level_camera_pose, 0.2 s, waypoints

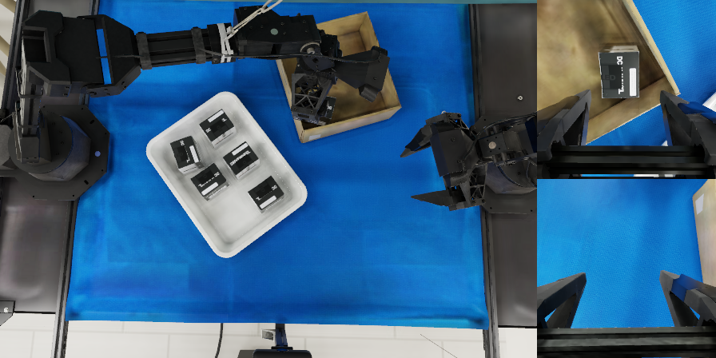R 248 714 138, -56 82 -10, -19 -1 98, 69. L 93 759 298, 21 98 -7, -28 -1 -96, 64. Camera 877, -1 98 18, 100 1 0
R562678284444582490481499598069 L523690325521598493472499404064

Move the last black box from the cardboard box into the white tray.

R562678284444582490481499598070 L524689326525597493472500404064
